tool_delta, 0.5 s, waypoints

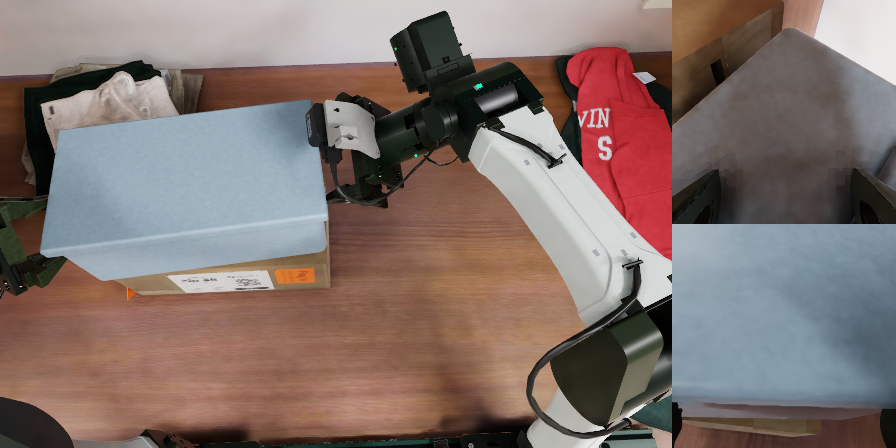R -22 528 294, -79 61 0, -12 -15 98, 85. L -363 546 226, 56 52 65, -12 -73 68, 65. Camera 798, -2 93 38, 100 2 0

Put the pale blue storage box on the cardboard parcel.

R516481513507508497501 L481514512488488506500
